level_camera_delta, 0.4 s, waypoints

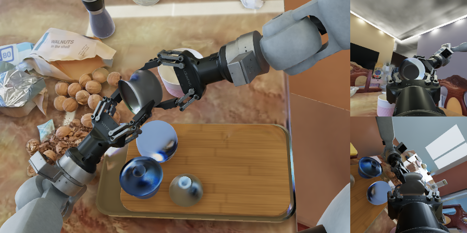R -132 658 518, -90 42 10, -29 -75 59, 74. L -139 659 513, 70 -35 62, 62 -13 -78, 72. Camera 853, -9 82 56, 99 11 0

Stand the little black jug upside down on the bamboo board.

R500500500499501501459 L501501499500500500465
